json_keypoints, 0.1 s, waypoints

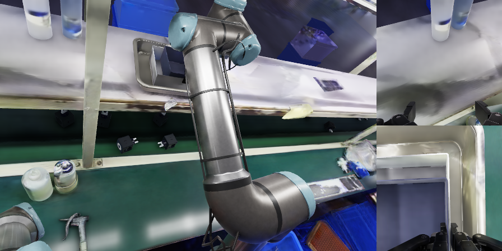R 613 -157 465, 8 2 -100, -96 -26 -8, 9. L 376 360 564, 47 -3 -88, -2 -100 3, 88. Camera -3 -12 949, 62 -26 -74, 6 -92 38
{"right": {"points": [603.4, -159.7, 584.5, 626.6, -153.0, 466.1, 599.2, -160.5, 463.7]}, "left": {"points": [320.0, 363.5, 669.6, 375.0, 305.9, 565.0, 377.2, 413.4, 562.2]}}

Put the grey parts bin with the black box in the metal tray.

{"right": {"points": [603.6, -159.7, 584.4, 639.6, -149.9, 467.0, 585.7, -164.0, 462.5]}}
